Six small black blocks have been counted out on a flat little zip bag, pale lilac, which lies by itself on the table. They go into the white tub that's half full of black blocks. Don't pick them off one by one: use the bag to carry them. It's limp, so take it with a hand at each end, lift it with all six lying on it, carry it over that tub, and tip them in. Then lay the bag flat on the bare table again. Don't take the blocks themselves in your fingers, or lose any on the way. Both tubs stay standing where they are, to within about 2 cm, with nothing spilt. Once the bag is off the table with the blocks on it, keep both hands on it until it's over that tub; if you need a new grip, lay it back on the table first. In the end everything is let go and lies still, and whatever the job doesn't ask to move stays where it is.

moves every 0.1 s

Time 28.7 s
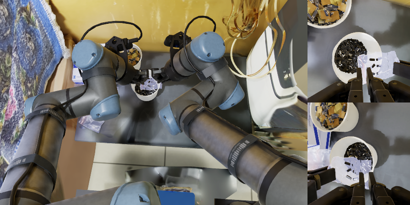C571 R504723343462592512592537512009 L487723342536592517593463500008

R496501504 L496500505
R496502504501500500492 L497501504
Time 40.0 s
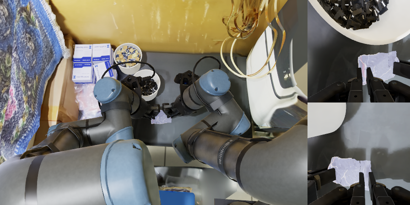C571 R513751319462593497592538505013 L496751318537593502593463505013

R503493500500500500512 L496493500500500500512
R505487500 L494488501
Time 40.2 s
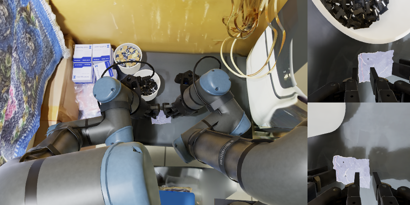C571 R513750319463593497593538505021 L496750318537593502593463506021

R507483501 L492484501
R504488501 L495488501
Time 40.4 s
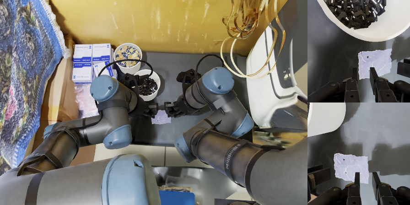C571 R515747319463593497593537505020 L495747318537593502593463505020

R501493501 L497493501
R499498501 L499498501
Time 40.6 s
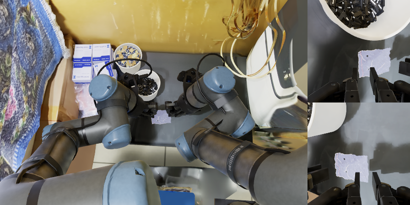C571 R515746319463593497593538505020 L494746318537593502593463505020

hold
hold
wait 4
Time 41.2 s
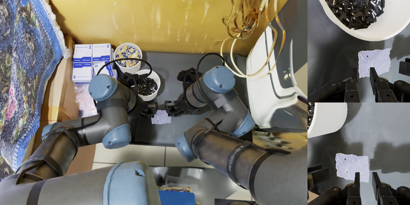C571 R515746319462593497592538505020 L494746318537593502593463505020

R503494500500500500540 L498495500500500500540
R505489500500500500540 L495489500500500500540
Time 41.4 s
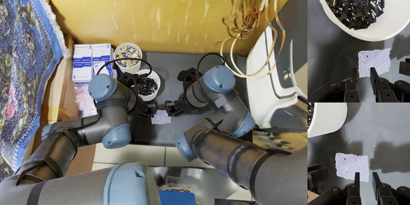C571 R515746319462593497593538505020 L494746318537593502593463505021

R506484501501500500540 L494485500500500500540
R504488501501500500540 L495488500500500500540
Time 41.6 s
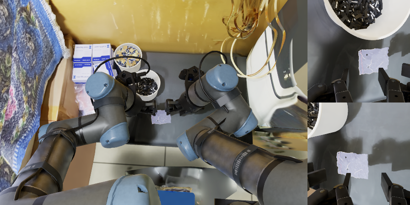C571 R516742319462593498592538505053 L493742318537593502593463505052

R505487501500500500540 L495488499500500500540
R506487501500500500528 L495487499500500500530
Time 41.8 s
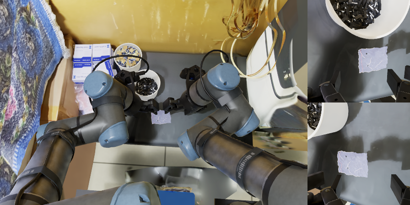C571 R517740320463593497593538505079 L492740318537593502593463505076

R507483501500500500515 L494484500500500500518
R505487500 L495488500500500500506
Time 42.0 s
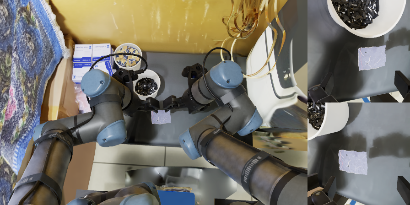C571 R518738320463593498593538505087 L491738318537593502593463505088

R503493501 L497493500
R500498500
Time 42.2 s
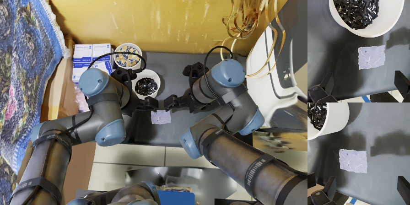C571 R519737320463593498593537505088 L490736318537593502593463505088

hold
hold
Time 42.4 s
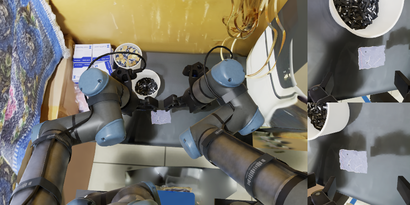C571 R519737320463593498593537505088 L490736318537593502593463505088

hold
hold
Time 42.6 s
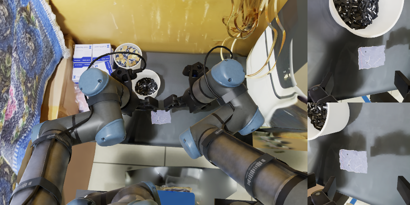C571 R519736320463593498593537505088 L490736318537593502593463505088

hold
hold
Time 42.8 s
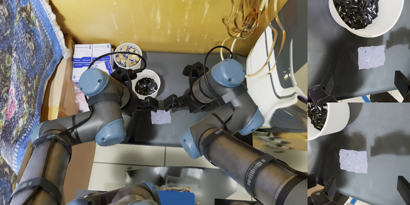C571 R519736320463593498593538505088 L490736318537593502593463505088

hold
hold
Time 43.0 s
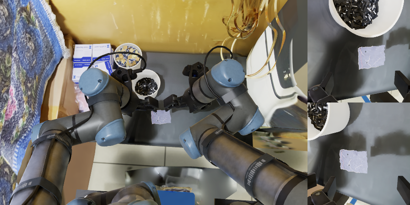C571 R518736320463593498593538505088 L490736318537593502593463505088

hold
hold
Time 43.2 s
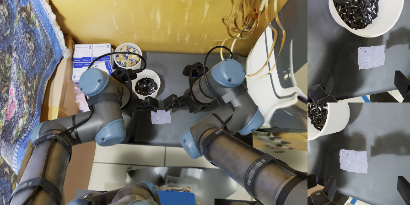C571 R518736320463593498593538505088 L490736318537593502593463505088

hold
hold
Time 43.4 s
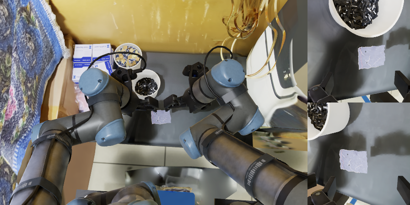C571 R519736320463593498593537505088 L490736318537593502593463505088

done
